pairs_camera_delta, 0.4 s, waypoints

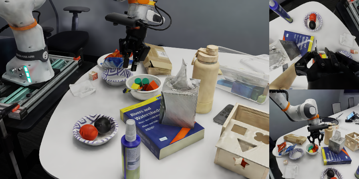R -18 -84 908, -19 94 28, -70 -33 64, 40. Camera 577, 0 -86 -52

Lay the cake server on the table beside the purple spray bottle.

position x=+17 y=+9 z=+22 rotation rx=+0.1 ry=-5.9 rz=-1.1 grip=+1
